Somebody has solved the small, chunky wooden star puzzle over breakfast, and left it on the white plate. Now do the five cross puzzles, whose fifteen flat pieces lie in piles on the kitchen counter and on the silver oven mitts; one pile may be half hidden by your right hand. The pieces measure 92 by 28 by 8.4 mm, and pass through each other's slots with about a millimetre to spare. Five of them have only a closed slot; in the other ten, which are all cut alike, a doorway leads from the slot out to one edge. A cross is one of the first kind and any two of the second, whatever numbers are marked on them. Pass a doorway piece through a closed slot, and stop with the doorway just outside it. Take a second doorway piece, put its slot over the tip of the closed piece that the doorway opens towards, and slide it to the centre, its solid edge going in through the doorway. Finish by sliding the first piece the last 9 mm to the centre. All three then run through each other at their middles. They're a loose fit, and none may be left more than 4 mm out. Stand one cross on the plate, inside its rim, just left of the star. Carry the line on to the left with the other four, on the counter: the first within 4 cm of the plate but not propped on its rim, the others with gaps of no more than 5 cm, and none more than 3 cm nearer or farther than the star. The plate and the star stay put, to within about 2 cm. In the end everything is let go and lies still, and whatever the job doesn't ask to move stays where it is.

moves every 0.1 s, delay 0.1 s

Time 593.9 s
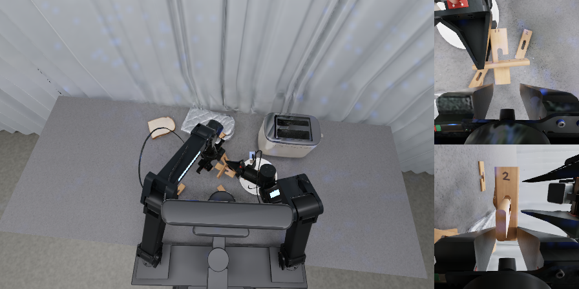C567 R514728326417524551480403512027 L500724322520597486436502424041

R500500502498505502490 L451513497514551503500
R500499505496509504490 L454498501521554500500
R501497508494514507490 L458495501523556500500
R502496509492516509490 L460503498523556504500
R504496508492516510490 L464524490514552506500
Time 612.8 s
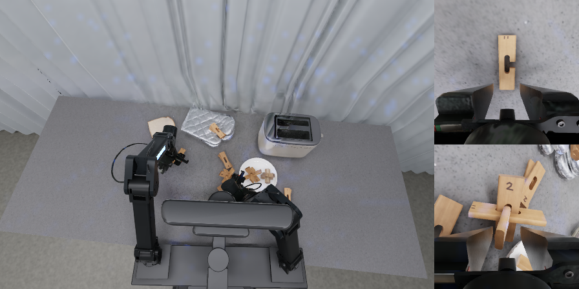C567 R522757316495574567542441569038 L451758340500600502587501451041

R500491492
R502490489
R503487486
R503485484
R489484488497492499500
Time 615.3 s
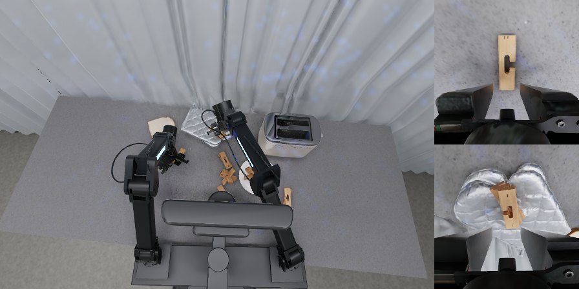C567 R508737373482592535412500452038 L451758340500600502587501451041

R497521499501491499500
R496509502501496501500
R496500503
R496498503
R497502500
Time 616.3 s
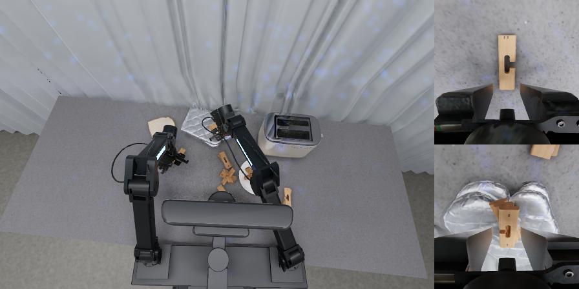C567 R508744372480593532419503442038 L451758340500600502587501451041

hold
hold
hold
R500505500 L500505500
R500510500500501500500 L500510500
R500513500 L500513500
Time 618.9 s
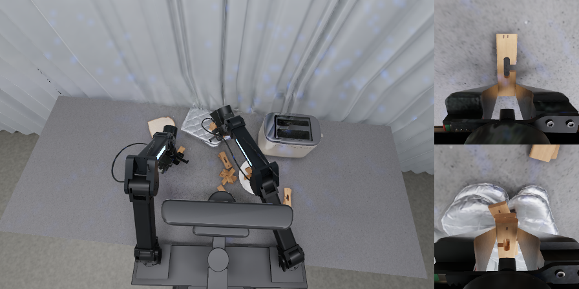C567 R508744371481593531420503441027 L451757340500600502587501451027

R467507470498464498490 L500458499
R462522461497457498490 L499463498
R462522460498456499490 L499469496
R467523463499459501490 L500479495
R471525466500463502490 L500484497
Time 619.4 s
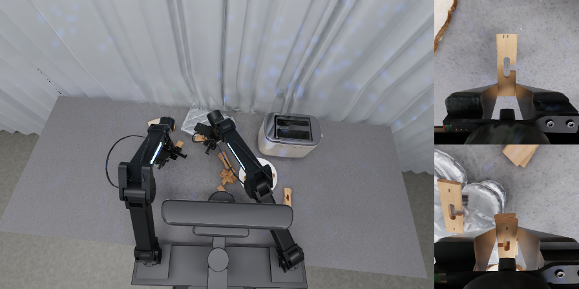C567 R492747358469594514464502407027 L451741340500600502587501451027

R481526477500473502490 L500490498
R486528485500482502490 L500494499
R493523492500491502490 L500496500
R496516497500496502490 L500496500
R496507499 L500496500
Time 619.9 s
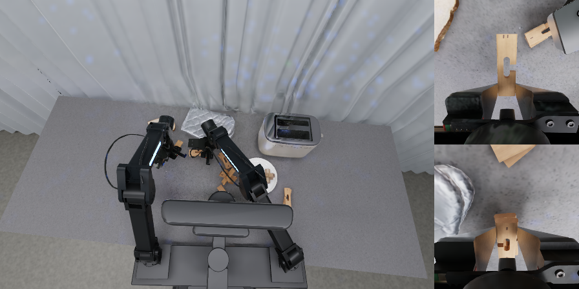C567 R486758349465594503495501400027 L451739340500600501587501451027

R496502499 L500497500
R497502498 L500497500
R497501498 L500498500
R497501498
R498502498
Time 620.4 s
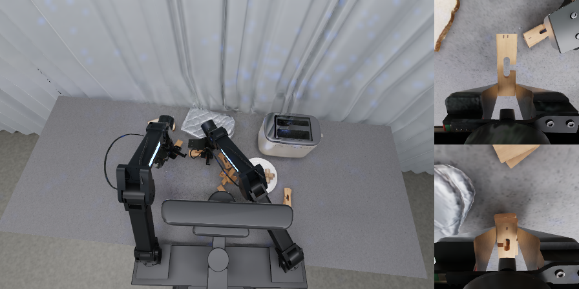C567 R485759350465594503496501400027 L451738340500600501587501451027

R498501498
hold
hold
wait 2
R503500500
R507500500500501500490
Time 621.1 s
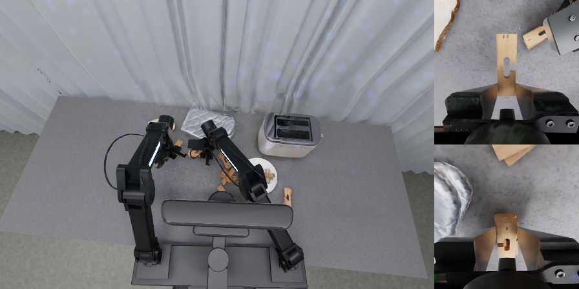C567 R485760349464593502496501400027 L451738340500600502587501451027

R513499501500503500490
R516494505502504501490
R516495506502504501490
R514497506502503501490
R509498504
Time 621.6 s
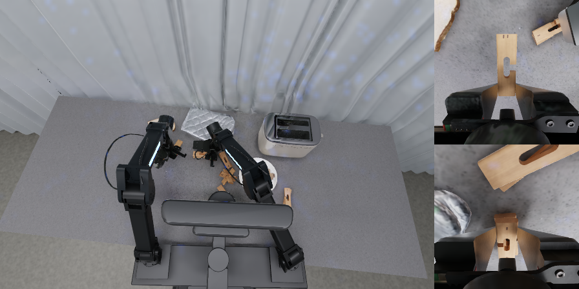C567 R491762348464593502493500400027 L451738340500600502587501451027

R505498503
R503499503
R502500502
R502500502
R502500502
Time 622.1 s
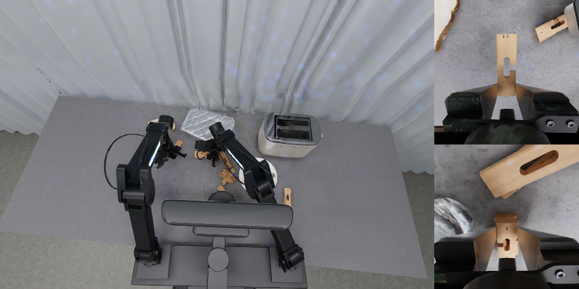C567 R492762348463593503492500400027 L451738340500600502587501451027

R502500502501501499514
R502500502501501499513
R503499502501501499508
R503498502
R502494502
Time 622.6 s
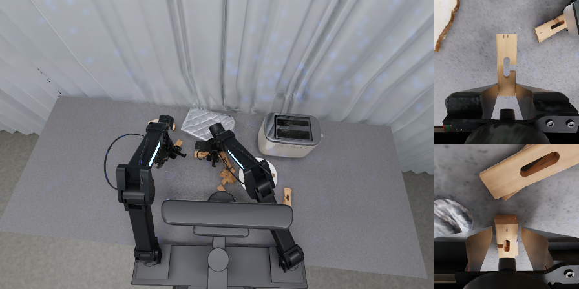C567 R493762348463593503492500400039 L451738340500600501587501451027

R501490502
R501485501
R501481501
R501477501
R501476500
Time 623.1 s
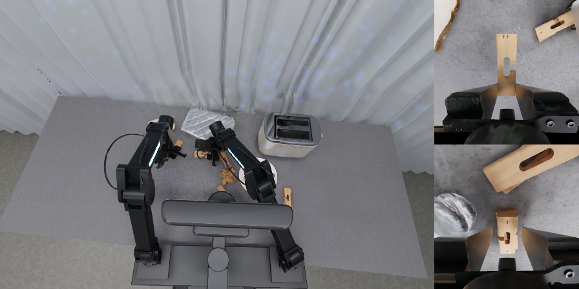C567 R493758349464593504492501400039 L451738340500600501587501451027

R496469495
R490461491500501501500
R483452478499503503500
R476447466497505504500
R487458451491509503500
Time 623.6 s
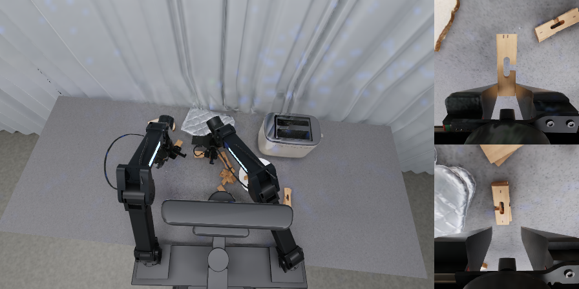C567 R489740344462592505489501401039 L451738340500600501587501451027

R501472440485513501500
R522497442481516498500
R536514449479518495500
R545525455478518493500
R547527459479517493500
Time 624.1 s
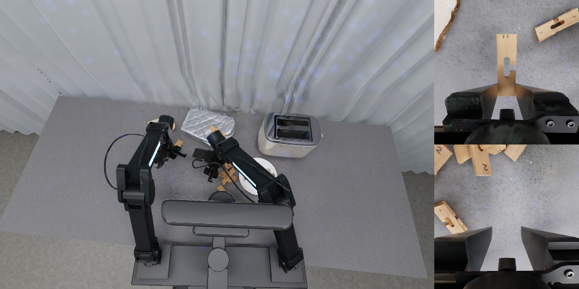C567 R496735317465593488468476408039 L451738340500600501587501451027

R546525458480517493500
R545524456481516493500
R544521453481516493500
R543519452481516492500
R541516449481516491500
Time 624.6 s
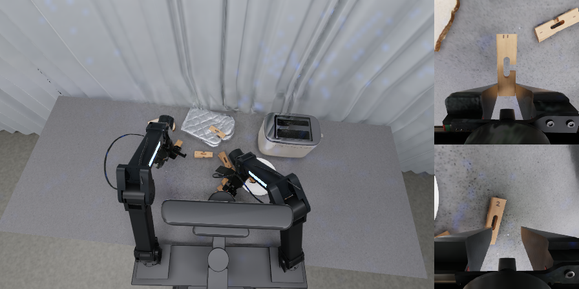C567 R519748294471589466442455432039 L451738340500600501587501451027

R539514446482516491500
R537512443484516489500
R536511442486516487500
R526512467502510484500
R518515491517503480500
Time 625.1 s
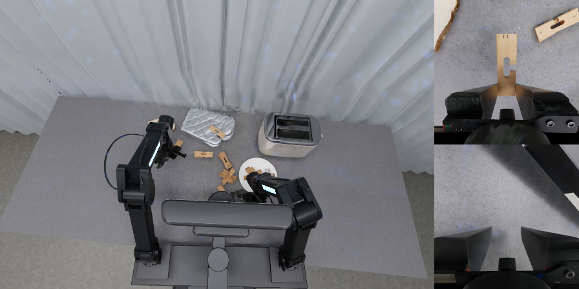C567 R537755266476583449420454462039 L451738340500600501587501451027

R494509526530498485500
R477502548535496491500
R463494555535496497500
R459490552532497501500
R462492541525498503500
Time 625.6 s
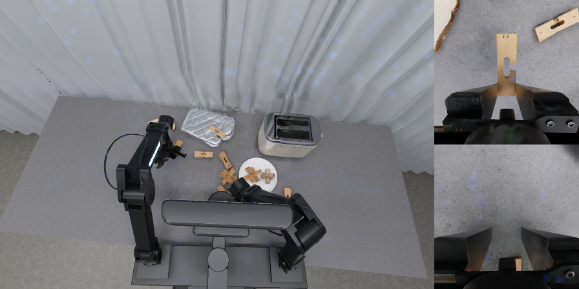C567 R529757280493599491418489444039 L451738340500600501587501451027

R466495533521499504500
R478503521514500502500
R488508513508501501500
R496506507504501500500
R499501505503501500500
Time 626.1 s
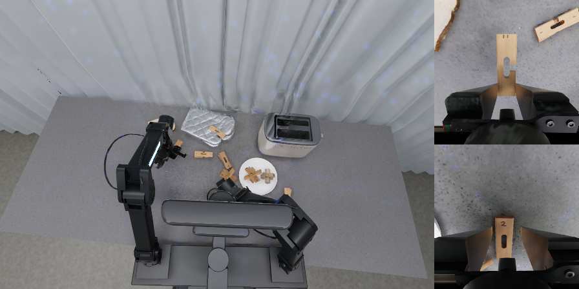C567 R518758290489598514420499440039 L451738340500600501587501451027

R500499503
R501499502
R501500502
R501500502
hold
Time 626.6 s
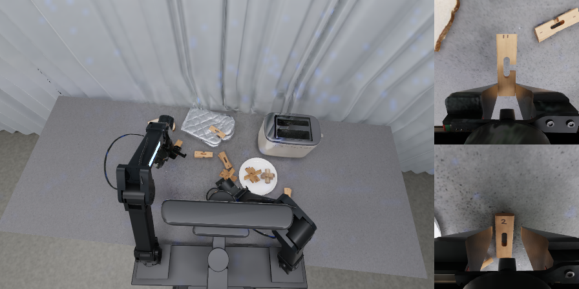C567 R517758291489598516419500441039 L451738340500600501587501451027

hold
hold
R501505500 L507500499499507498490
R501510500 L513501498499513497490
R501513501 L526501494499525493490
